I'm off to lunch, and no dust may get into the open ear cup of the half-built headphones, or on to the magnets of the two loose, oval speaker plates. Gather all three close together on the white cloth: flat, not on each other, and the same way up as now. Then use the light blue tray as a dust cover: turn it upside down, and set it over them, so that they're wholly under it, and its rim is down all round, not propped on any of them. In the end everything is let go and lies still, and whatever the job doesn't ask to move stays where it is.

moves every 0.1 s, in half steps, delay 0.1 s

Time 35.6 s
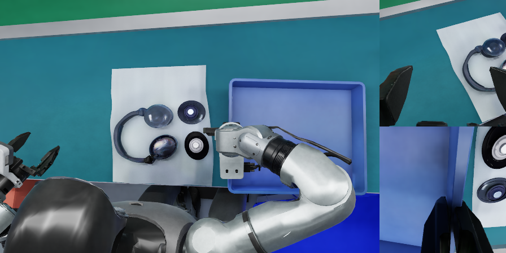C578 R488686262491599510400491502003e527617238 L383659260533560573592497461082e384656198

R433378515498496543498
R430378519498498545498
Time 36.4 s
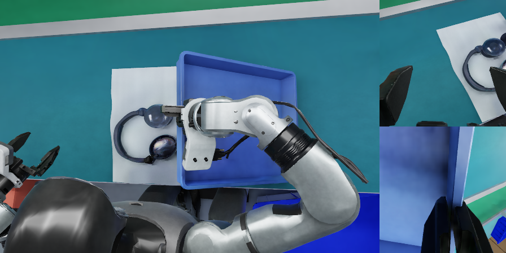C578 R464648268444582507417444500003e525610238 L383659260533560573592497461082e384656198

R416402521501500552498
R420412519501502552498
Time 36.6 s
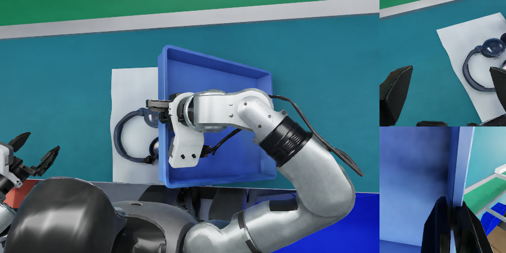C578 R457640269433574506426433500003e524610240 L383659260533560573592497461082e384656198

R422418519503502552498
R423428514503502552498e486524528
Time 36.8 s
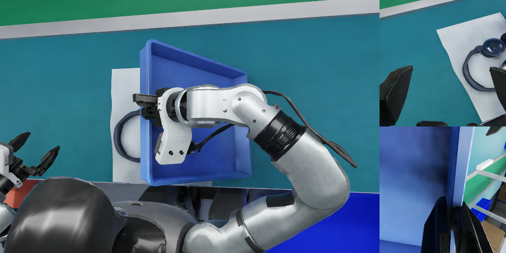C578 R451635270423564505436423500003e523611243 L383659260533560573592497461082e384656198

R427436514501500552498e484532530
R435444513505502552498
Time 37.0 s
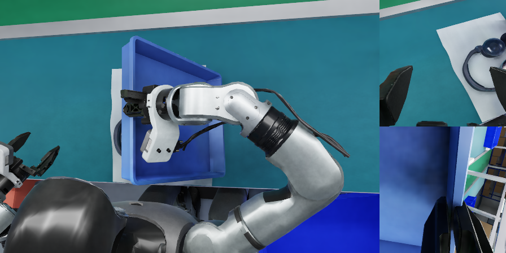C578 R444631271415552504448415502003e521613245 L383659260533560573592497461082e384656198

R439446510507502552498
R446454507505502550498
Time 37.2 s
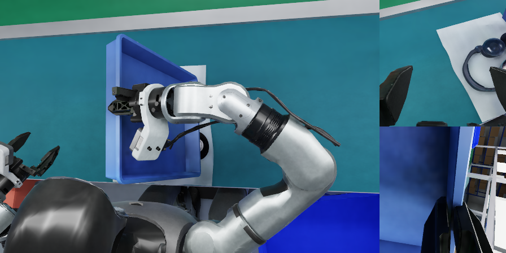C578 R438627272408539504461408502003e520616247 L383659260533560573592497461082e384656198

R450458501505500550498
R460466501505500550498
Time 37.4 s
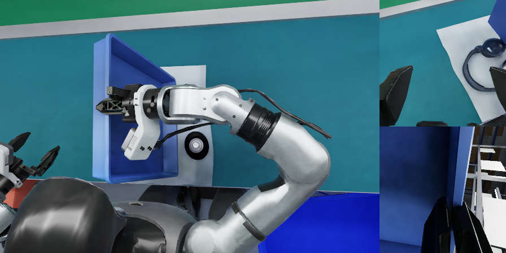C578 R434626272404526504474404503003e519619249 L383659260533560573592497461082e384656198

R466472499505500552498
R469484496505500552498
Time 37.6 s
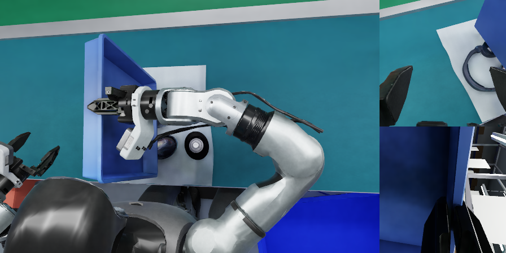C578 R430625272401513504487401504003e518624250 L383659260533560573592497461082e384656198

R471494494507500552498
R475516493506502548498e471584498
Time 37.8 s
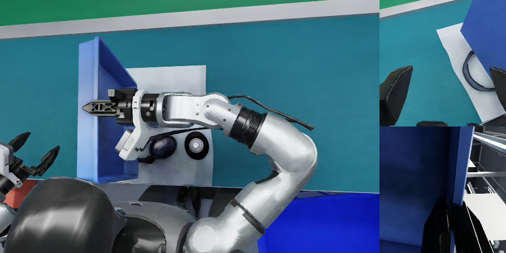C578 R427625271400498504502400505003e516629251 L383659260533560573592497461082e384656198

R479528493506502542498e469582492
R486522498507502533498
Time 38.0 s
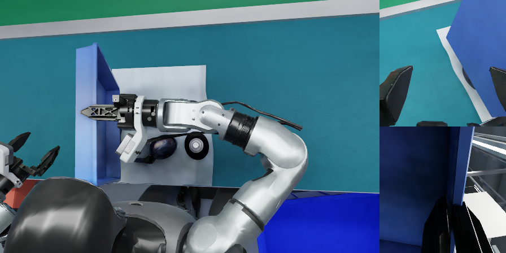C578 R425629270401485505515401506003e514637250 L383659260533560573592497461082e384656198

R492514501509502521498
R498516500508500511498
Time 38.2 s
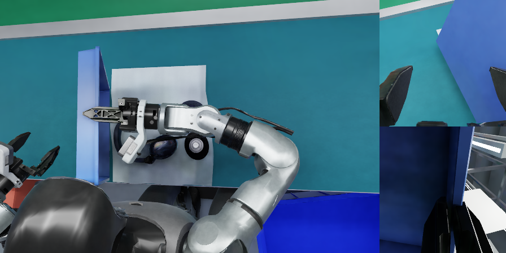C578 R424632270403477506523403504003e512642249 L383659260533560573592497461082e384656198

R500514498505498507498
R500508498503498508498
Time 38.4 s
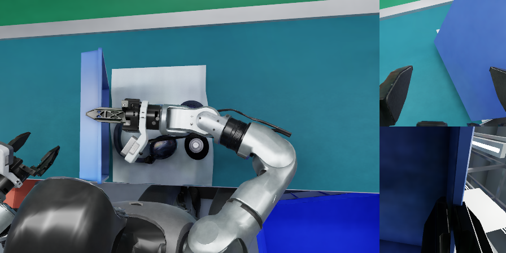C578 R424635270403476506524403503003e511644249 L383659260533560573592497461082e384656198

R498504498503498508498
R498496498503500508498
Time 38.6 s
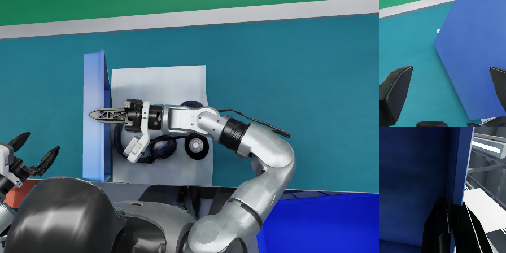C578 R424638270403476506525403503003e510645249 L383659260533560573592497461082e384656198

R498494498503500508498
R500492498503500508498
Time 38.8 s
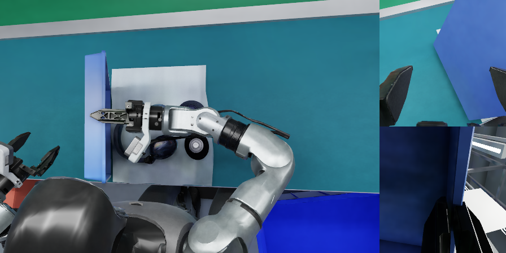C578 R424639270403475506525403503003e510645248 L383659260533560573592497461082e384656198

R500492500503498508498
R500496500503498506498
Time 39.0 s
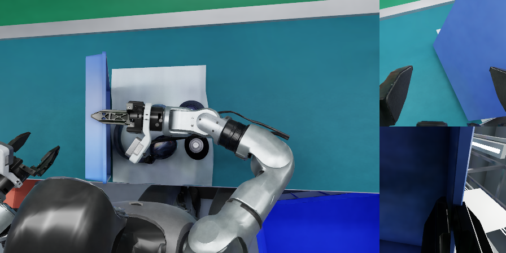C578 R424640270403474506526403503003e510646248 L383659260533560573592497461082e384656198

R498496500
R496494499
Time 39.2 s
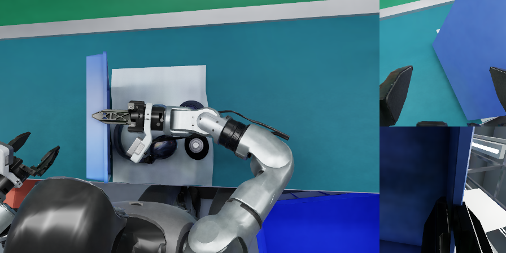C578 R424640270404473505527404503003e510646248 L383659260533560573592497461082e384656198

R496492499
R498492500
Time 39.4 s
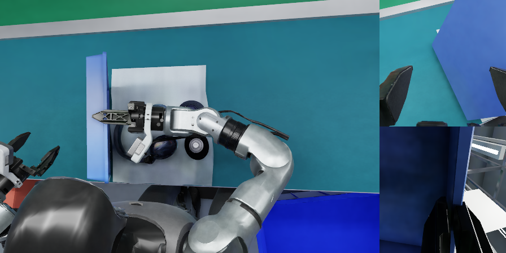C578 R424640270404473505527404502003e510646248 L383659260533560573592497461082e384656198

R498492500
R498492500
R498492500
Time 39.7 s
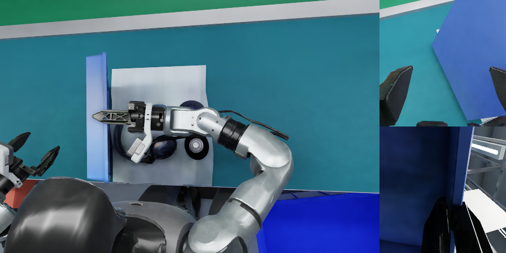C578 R424640270404473505527404502003e510646248 L383659260533560573592497461082e384656198

R498492500
R498492500
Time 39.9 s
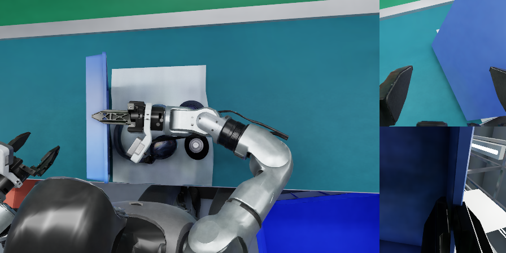C578 R424640270404473505527404502003e509646248 L383659260533560573592497461082e384656198

R500492500
R500494500
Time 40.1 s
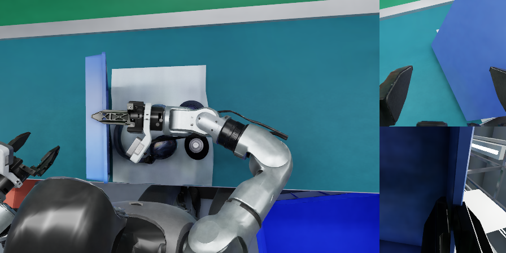C578 R423640270404473505527404503003e509646248 L383659260533560573592497461082e384656198

R502494500
R500494500
R500496500
hold
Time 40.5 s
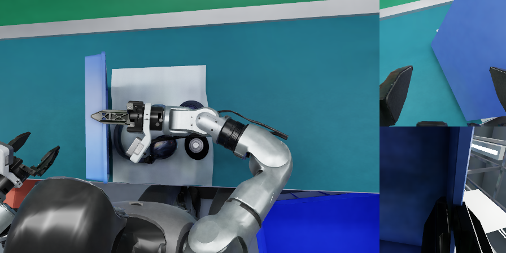C578 R423640270404473504527404502003e509646248 L383659260533560573592497461082e384656198

hold
hold
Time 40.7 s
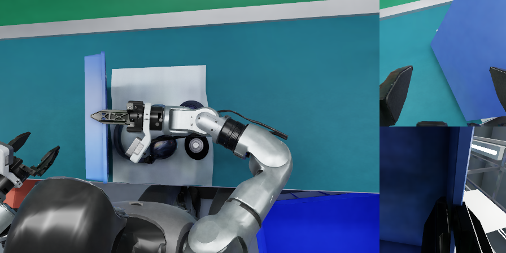C578 R423639270404472504528404502003e509646248 L383659260533560573592497461082e384656198

hold
R502500500500500500514
R506502499500500500514
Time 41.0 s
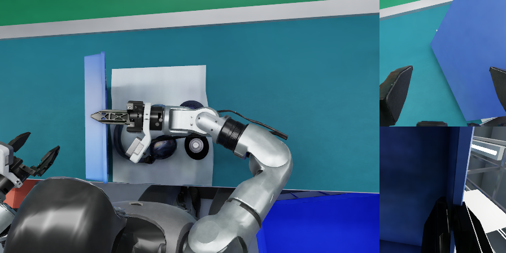C578 R423639270404472504528404502004e509646248 L383659260533560573592497461082e384656198

R510498501500500498527
R512498500499502494518
